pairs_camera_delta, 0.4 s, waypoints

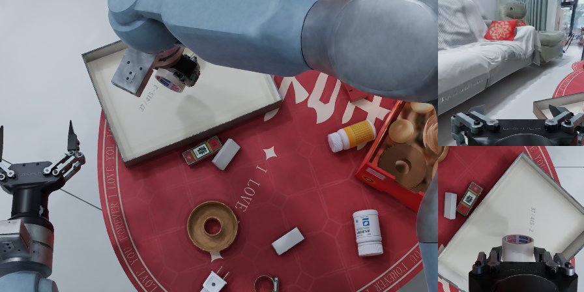R -76 -117 1095, 3 14 99, -88 -46 9, 52. L -281 -36 1021, -8 -84 53, 100 -8 3, 104. Camera 1101, 0 -27 -96

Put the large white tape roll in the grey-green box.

R: position x=-17 y=-6 z=+21 rotation rx=+0.3 ry=-1.3 rz=-2.9 grip=-41
